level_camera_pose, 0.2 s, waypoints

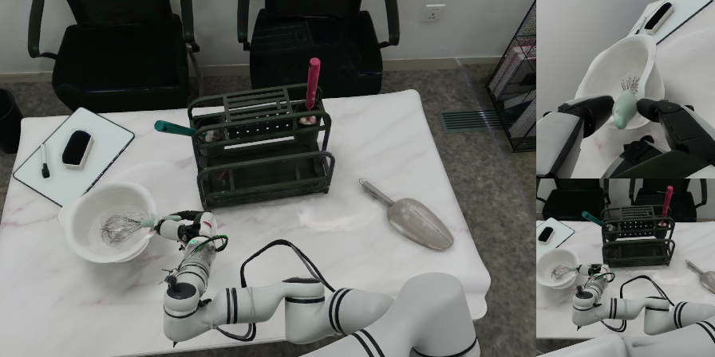R -235 924 439, -88 32 34, 47 65 60, 21, tips 32 69 158, 30 115 166, 8 89 98, -11 88 90, -30 88 85. Camera 1081, 0 86 51, 100 0 0
R441731360412532534547565560021t500500500i500500500m500500500r500500500l500500500

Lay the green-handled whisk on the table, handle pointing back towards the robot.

R442728359412533533547565560000
